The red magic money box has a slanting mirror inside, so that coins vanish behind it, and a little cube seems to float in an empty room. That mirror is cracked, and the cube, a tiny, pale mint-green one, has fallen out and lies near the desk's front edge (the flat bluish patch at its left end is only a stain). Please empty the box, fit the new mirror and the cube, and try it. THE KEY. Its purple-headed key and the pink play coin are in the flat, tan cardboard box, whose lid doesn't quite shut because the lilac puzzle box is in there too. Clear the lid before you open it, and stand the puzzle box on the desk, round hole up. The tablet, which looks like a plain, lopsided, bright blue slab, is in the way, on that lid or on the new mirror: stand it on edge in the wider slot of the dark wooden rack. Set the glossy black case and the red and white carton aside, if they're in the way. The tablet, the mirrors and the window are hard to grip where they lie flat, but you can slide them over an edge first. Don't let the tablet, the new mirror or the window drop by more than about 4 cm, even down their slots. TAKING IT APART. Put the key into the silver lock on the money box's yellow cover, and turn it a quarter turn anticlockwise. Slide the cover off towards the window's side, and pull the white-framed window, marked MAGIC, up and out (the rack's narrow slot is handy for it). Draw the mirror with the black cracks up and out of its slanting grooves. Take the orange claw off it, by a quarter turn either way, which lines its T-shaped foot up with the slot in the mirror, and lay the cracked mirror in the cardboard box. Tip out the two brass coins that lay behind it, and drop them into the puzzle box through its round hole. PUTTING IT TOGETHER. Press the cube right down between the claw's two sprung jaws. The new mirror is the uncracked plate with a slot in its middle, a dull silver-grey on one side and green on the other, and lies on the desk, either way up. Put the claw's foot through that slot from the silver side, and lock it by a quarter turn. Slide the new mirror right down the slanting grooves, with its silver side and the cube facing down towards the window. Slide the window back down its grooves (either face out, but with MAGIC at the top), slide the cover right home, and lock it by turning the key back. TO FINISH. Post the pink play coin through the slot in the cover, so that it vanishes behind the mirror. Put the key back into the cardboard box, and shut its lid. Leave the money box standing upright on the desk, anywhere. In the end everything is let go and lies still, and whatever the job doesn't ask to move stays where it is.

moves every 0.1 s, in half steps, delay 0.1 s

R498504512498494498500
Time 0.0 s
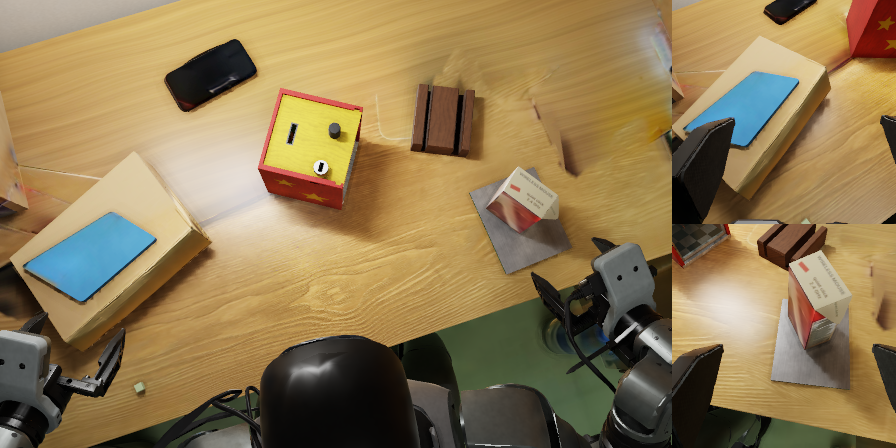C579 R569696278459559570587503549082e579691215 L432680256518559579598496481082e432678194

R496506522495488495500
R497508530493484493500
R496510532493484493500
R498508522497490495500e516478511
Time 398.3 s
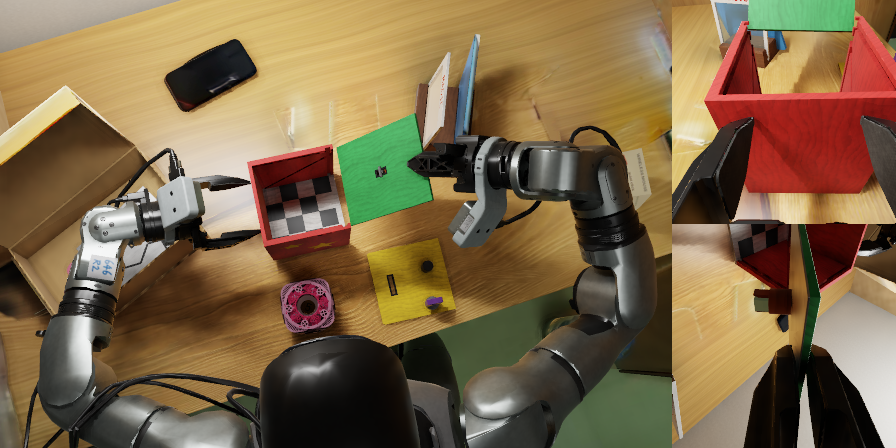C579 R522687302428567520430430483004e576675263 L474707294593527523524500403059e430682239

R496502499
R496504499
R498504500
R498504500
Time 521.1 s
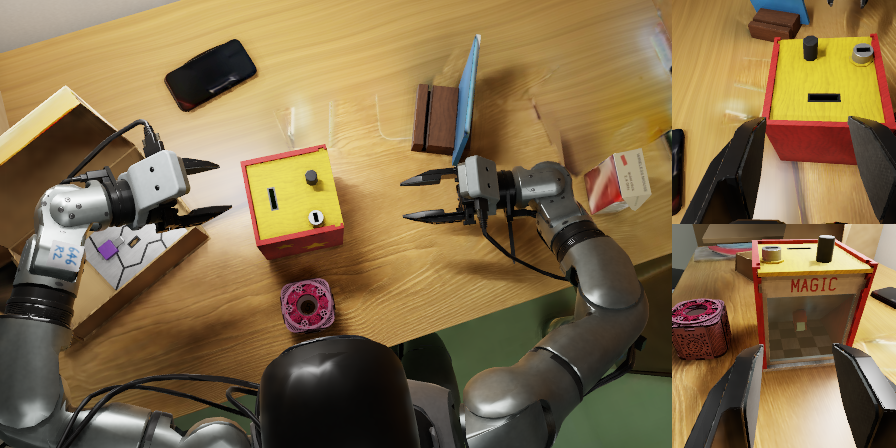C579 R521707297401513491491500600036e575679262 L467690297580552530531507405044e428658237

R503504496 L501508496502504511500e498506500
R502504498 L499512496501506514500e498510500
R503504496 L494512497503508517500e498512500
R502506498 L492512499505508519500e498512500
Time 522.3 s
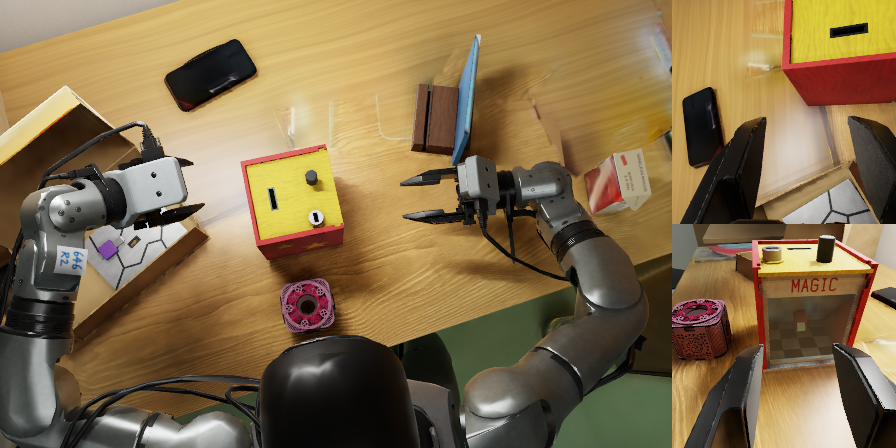C579 R521707297401513491491500600036e575679262 L457694299560571537526526407044e427665236

R503504496 L432478518517476527500e496516487
R502504498 L426476515518474526500e496516487
R502504498 L423472513518470524500e497516485
R504504499 L422468506518468524500e497514485
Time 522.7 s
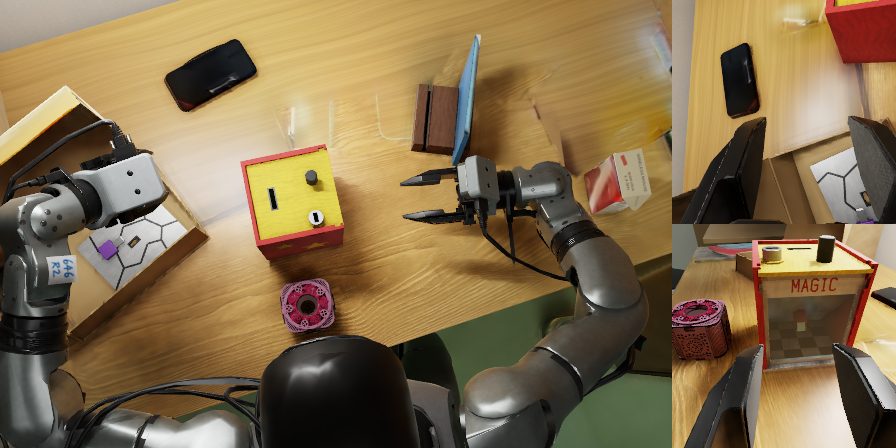C579 R521707297401513491491500600036e575679262 L445691301543575551535538414044e426668234

R502504498 L422466502517468521500e497512485
R502504498 L423466498515468519500e496510487
R502504498 L426468495513468517500e498510487
R502504498 L431470490512470514500e498510487
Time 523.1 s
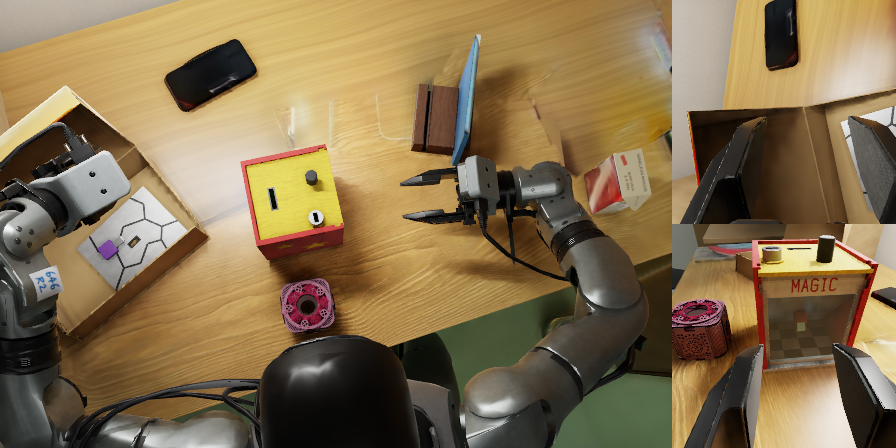C579 R521707297401513491491500600036e575679262 L432686302524573564546549426044e426670231

R502504498 L441474489510474514500e498508487
R502504498 L449478489508478512500e498506489
R502504498 L461486489506484509500e499504492
R502504498 L475492492505490507500e499504494
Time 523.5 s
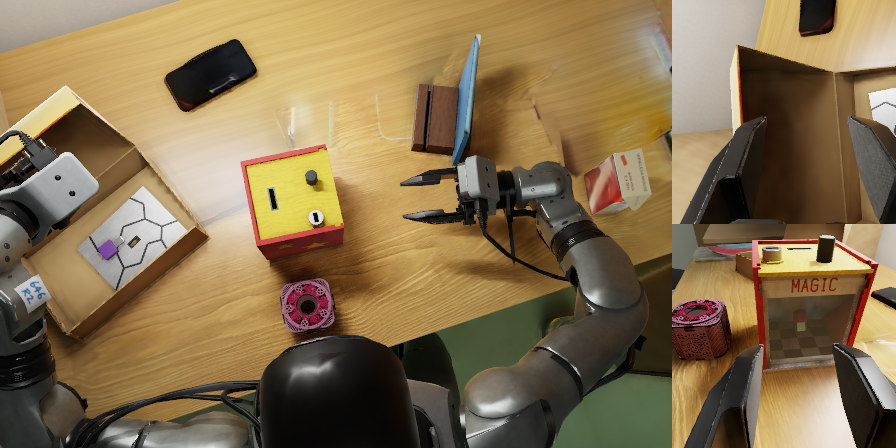C579 R521707297401513491491500600036e575679262 L422681300510570570553556436044e425671229

R502504498 L489496496501494506500e501502496
R502504498 L494500499499498506500
L496504499
L498508498
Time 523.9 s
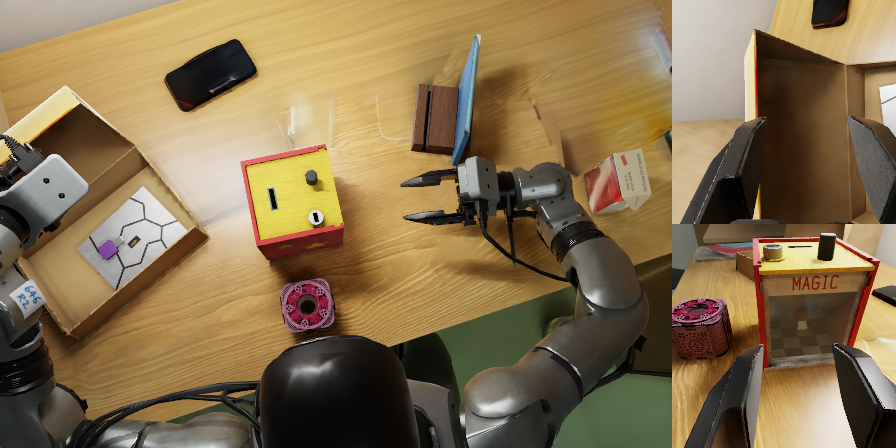C579 R521708296401513491491501600036e575679262 L420680300507569572555558440044e425672229

L498508498
L498506500
L498506500
L498508498
L496508497
L496508497
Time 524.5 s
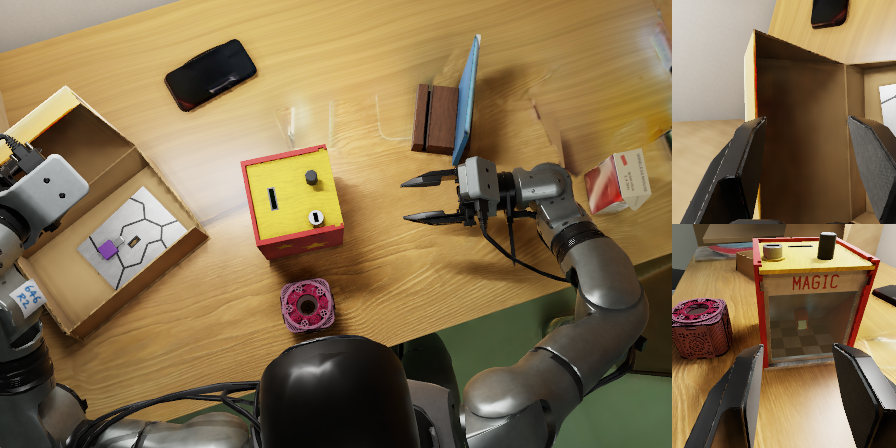C579 R521708296401513491491501600036e575679262 L420680300507569572555558439044e425672229

L498506500
L498504500
L496506499
L496506499
L496506497
L498506498
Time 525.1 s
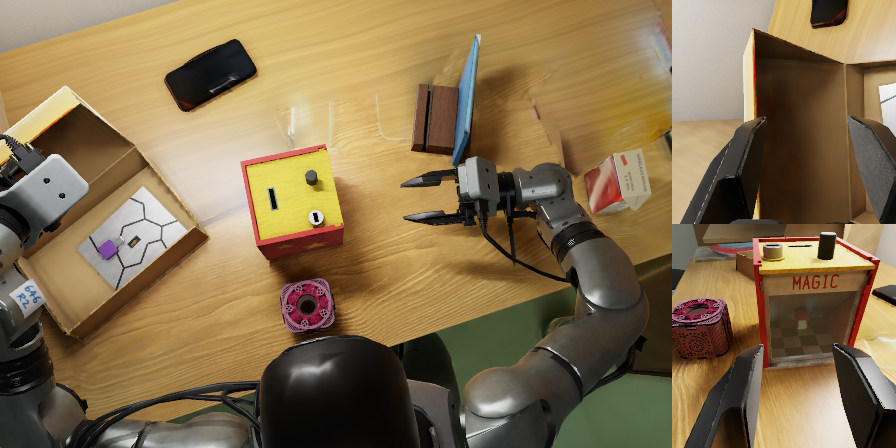C579 R521708296401513491491501600036e575679262 L420680300507569572555558439044e425672229

L498506498
L498506500
L496506499
L496506497
L496506497
L498506500
L498504500
L498504500
L498506498
L498506498
L498506498497500504537
L496504499497500504537
L496504499497500504522
L498506500497500506505
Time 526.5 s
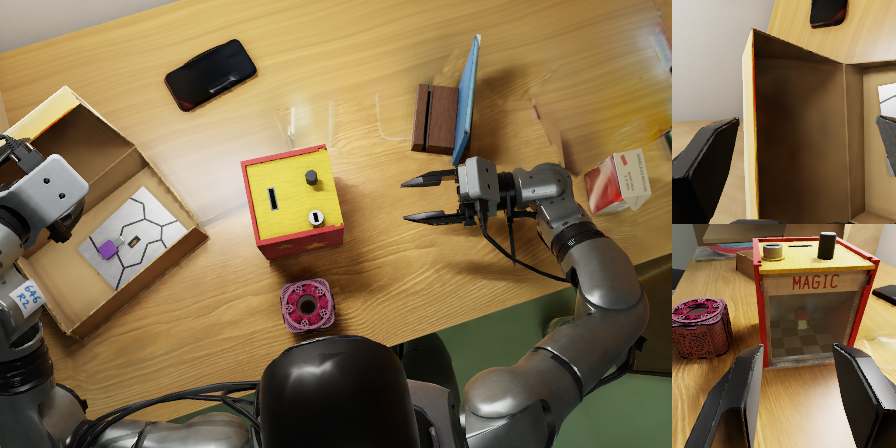C579 R521708296401513491491501600036e575679262 L420680300507569572555558439080e425672229

L498508498
L498508498
L498506498
L496506497
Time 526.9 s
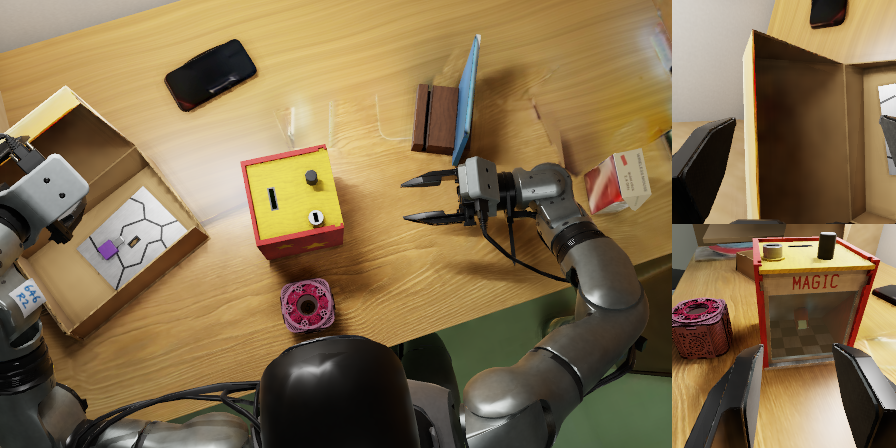C579 R521708296401513491491501600036e575679262 L420680300507569572554558439080e425672229

L496506497
L496506499
L496506497
L496506497
L496506497
L496506497
L496506497
L496506497
L496506497
L496506497
L496506499
L498504500
hold
